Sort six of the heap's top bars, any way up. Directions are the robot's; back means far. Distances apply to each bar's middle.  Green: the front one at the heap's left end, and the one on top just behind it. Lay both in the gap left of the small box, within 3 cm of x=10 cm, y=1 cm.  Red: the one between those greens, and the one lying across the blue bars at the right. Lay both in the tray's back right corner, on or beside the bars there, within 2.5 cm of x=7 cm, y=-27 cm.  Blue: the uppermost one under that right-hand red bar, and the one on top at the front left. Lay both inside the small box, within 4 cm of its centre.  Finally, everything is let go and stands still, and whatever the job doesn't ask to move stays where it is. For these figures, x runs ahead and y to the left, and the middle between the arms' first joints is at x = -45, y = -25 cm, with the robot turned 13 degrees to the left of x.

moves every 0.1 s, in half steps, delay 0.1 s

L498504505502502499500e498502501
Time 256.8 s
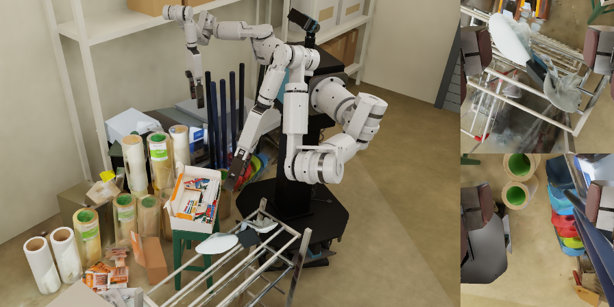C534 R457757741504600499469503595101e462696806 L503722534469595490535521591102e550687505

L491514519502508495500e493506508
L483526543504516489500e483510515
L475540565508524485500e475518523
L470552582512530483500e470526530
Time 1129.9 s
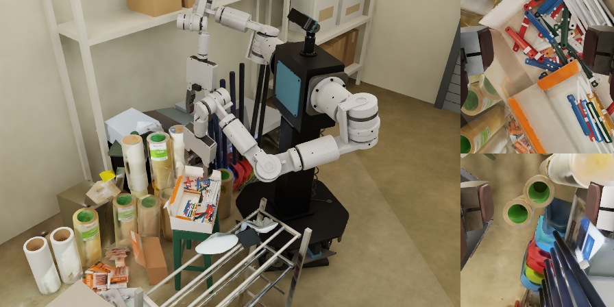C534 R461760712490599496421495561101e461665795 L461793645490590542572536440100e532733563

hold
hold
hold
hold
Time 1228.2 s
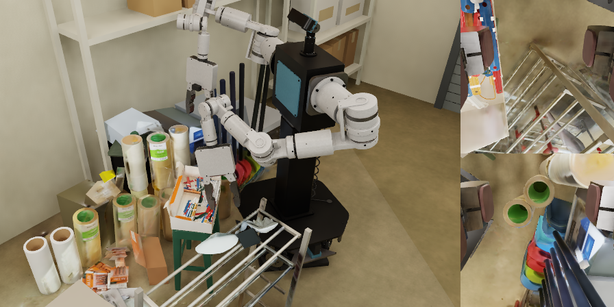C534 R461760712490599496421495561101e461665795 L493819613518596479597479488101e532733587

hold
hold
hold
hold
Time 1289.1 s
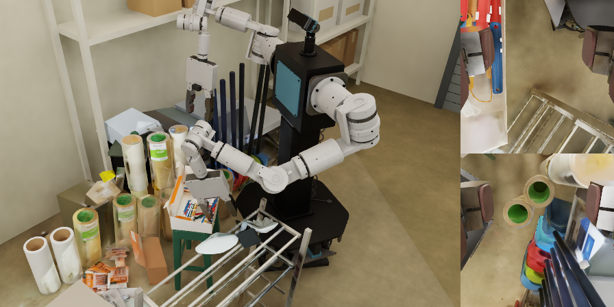C534 R461760712490599496421495561101e461665795 L490822601525594525597478486101e537741556

L504502500
L504502500
L505502497
L505500497
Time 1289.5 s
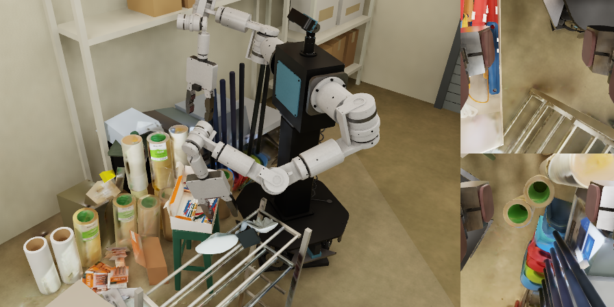C534 R461760712490599496421495561101e461665795 L491823601525593525597478486101e538741556

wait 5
L500502500
L500504500
L501504502
hold
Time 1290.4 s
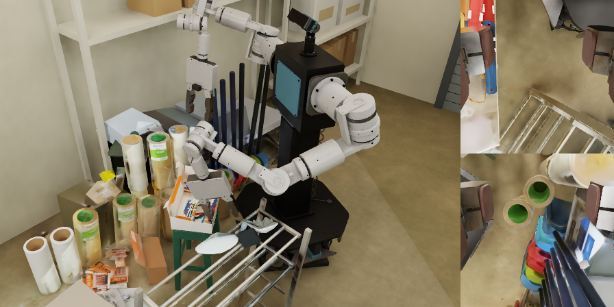C534 R461760712490599496421495561101e461665795 L492823601525593526597478486101e538742556

L500504500
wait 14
L498500501
L496500500
L496500500
L496500500
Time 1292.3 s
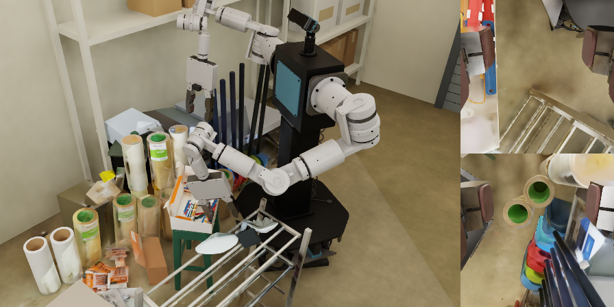C534 R461760712490599496421495561101e461665795 L492823601525593526596478486101e538742556

L494500501
L494500501
L494500501
L496500500
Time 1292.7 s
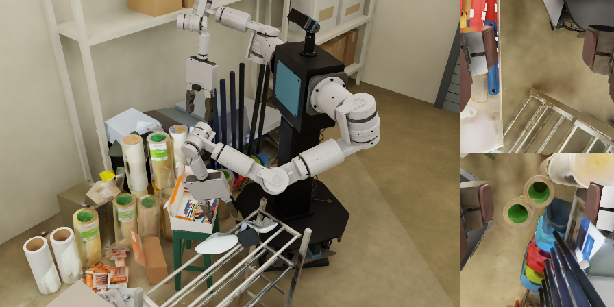C534 R461760712490599496421495561101e461665795 L491823601525593526596478486100e538741556

L496500500
hold
L496498500
L494498501
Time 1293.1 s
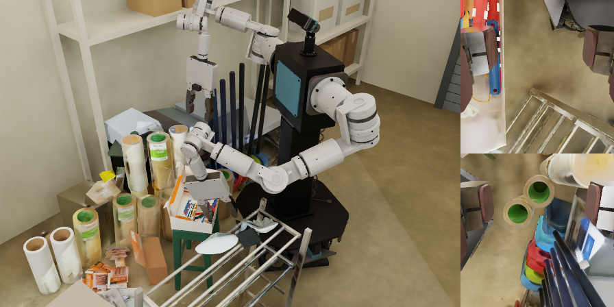C534 R461760712490599496421495561101e461665795 L490823600525593526596477486099e537740556

L494500501
L494500501
L494500501
hold
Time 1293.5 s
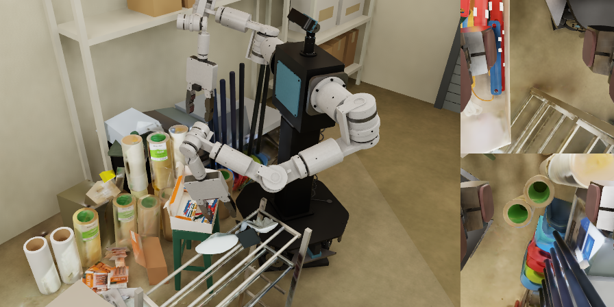C534 R461760712490599496421495561101e461665795 L489823600525593525596477487101e536740557

hold
hold
hold
hold
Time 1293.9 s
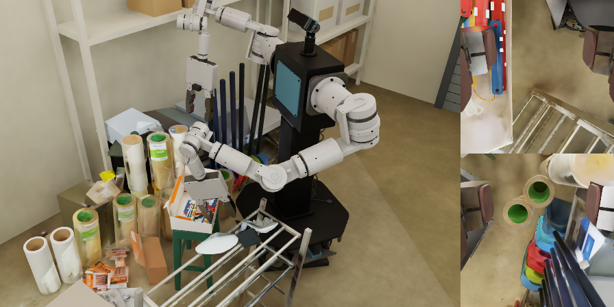C534 R461760712490599496421495561101e461665795 L489823601525593525597477487101e536739557

hold
hold
hold
hold
